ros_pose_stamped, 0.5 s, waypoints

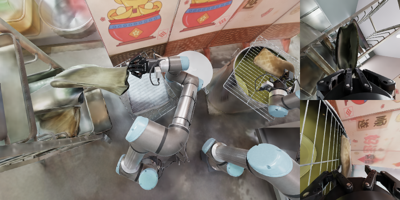R 544 -613 549, 77 -58 -27, 21 -17 96, 85. L 598 347 695, -1 100 4, 58 -3 82, 10. Camera 293 288 1302, 21 -8 -97, -11 -99 6
right_pose: {position: {x: 0.5441, y: -0.6134, z: 0.5494}, orientation: {x: 0.714, y: 0.355, z: 0.272, w: 0.539}}
right_gripper: {position: 0.0846}
left_pose: {position: {x: 0.5983, y: 0.3466, z: 0.6953}, orientation: {x: -0.207, y: -0.660, z: -0.688, w: 0.220}}
left_gripper: {position: 0.0097}

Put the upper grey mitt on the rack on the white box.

right_pose: {position: {x: 0.5442, y: -0.6135, z: 0.5496}, orientation: {x: 0.714, y: 0.356, z: 0.272, w: 0.538}}
right_gripper: {position: 0.0841}
left_pose: {position: {x: 0.6186, y: 0.2300, z: 0.6001}, orientation: {x: -0.534, y: -0.389, z: -0.663, w: 0.352}}
left_gripper: {position: 0.0000}
